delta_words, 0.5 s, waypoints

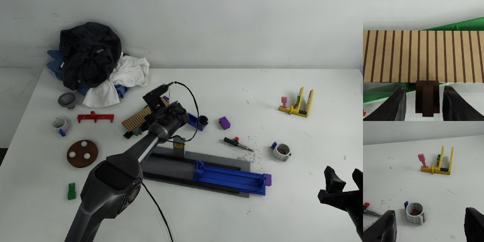R 349 511 218, 11 41 91, 99 -1 -12, 50. L -103 734 523, -40 77 49, 77 0 63, 28. Camera 774, 0 82 57, 100 0 0

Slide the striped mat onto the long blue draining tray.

R right 0 open 1 L left 1 away 3 tipaway 1 cw 1 close 28
